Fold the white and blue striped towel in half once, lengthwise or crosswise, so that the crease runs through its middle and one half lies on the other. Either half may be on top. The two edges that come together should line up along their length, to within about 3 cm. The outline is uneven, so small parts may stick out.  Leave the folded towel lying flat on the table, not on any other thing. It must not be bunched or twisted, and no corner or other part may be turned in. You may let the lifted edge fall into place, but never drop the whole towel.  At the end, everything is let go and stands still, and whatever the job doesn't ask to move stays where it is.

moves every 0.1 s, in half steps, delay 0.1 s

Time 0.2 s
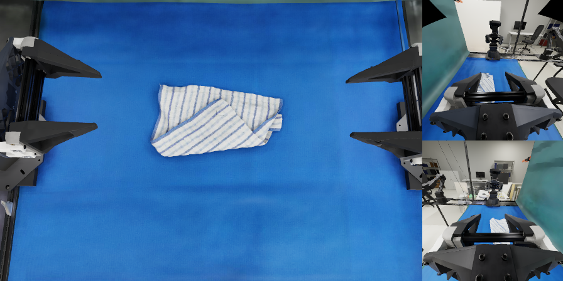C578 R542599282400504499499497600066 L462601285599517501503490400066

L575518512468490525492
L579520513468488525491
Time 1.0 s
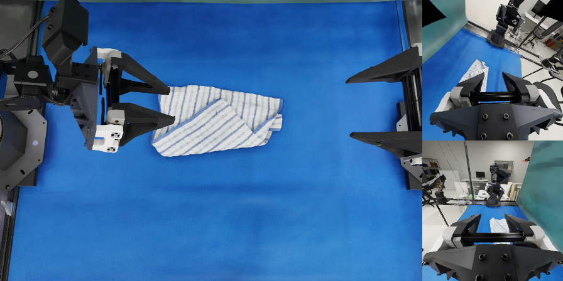C578 R542599282400504499499497600066 L484612287589546502522461410050

L564512515481486516495
L550506516486488513500
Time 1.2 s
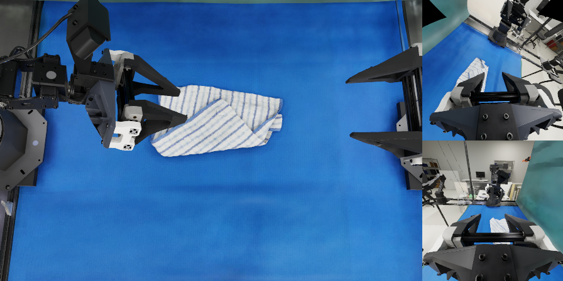C578 R542599282400504499499497600066 L489615287586551502527457414046

L551508518486486515495
L561512519481484518495
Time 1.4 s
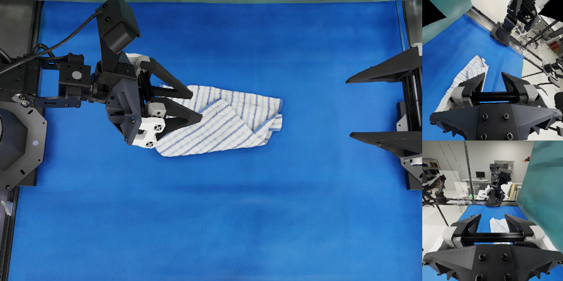C578 R542599282400504499499497600066 L493617288583556502533455417044

L547506517487488511500
L549506517486486513495
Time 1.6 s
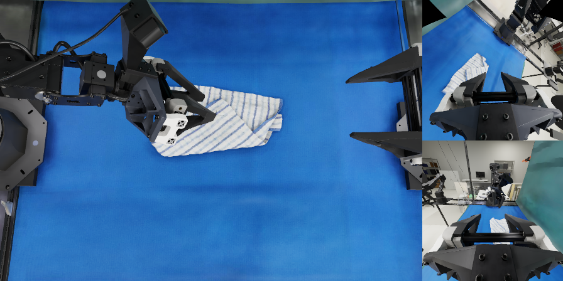C578 R542599282400504499499497600066 L497620289579562502539453421041

L561512519481480518495
L569520521478476521493
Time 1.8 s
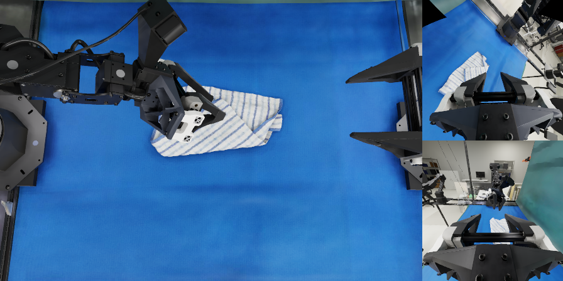C578 R542599282400504499499497600066 L502623289574567502547451427037

L571522521477476523495
L569522521479476523493
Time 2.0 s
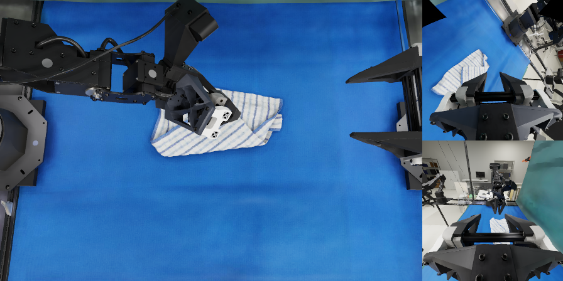C578 R542599282400504499499497600066 L508627290568573502556450434033

L567524522479474523495
L565522520480474521500
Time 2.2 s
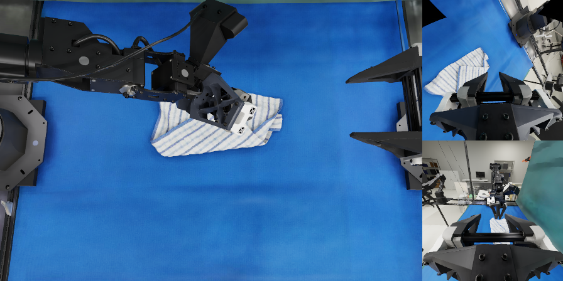C578 R542599282400504499499497600066 L513631290561579502566451443029

L561520521482472522500
L557520520484472522500
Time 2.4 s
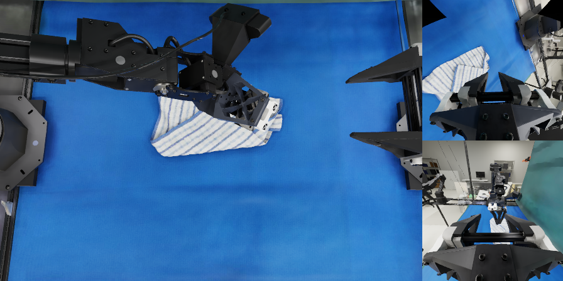C578 R542599282400504499499497600066 L518636291553585501574454452028

L555518519484470522500
L552516520486470521500
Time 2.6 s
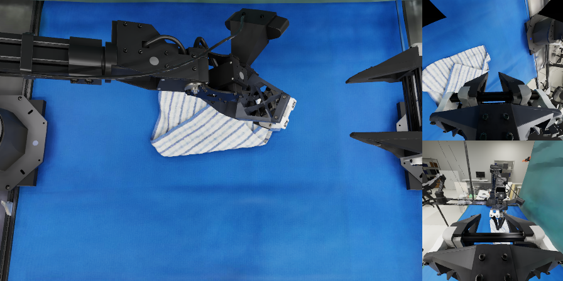C578 R542599282400504499499497600066 L523641291545589501582459461028

L546514521487472519500
L532498519493482511500
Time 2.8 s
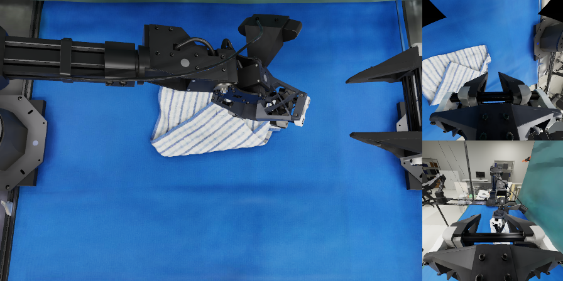C578 R542599282400504499499497600066 L527645292537593500589464470028

L526494519493482511500
L526492518494480509500
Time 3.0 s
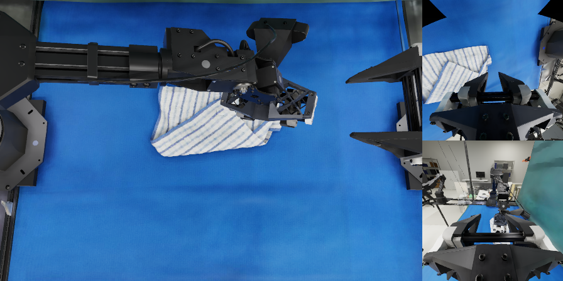C578 R542599282400504499499497600066 L529648292533594499592468475028

L523492515495482509500
L521482516496486505500
